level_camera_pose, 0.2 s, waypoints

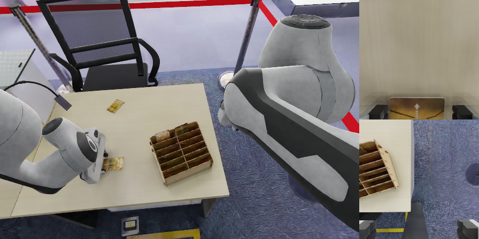R 194 428 293, 2 100 0, 100 -2 9, 78. L -321 723 315, 21 98 2, -9 0 100, 61. Camera 739, -1 81 59, 100 1 0
R549607323502600500600498509078 L420681329521598502491500600061

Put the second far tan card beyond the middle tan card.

L420680328521598501491500600062
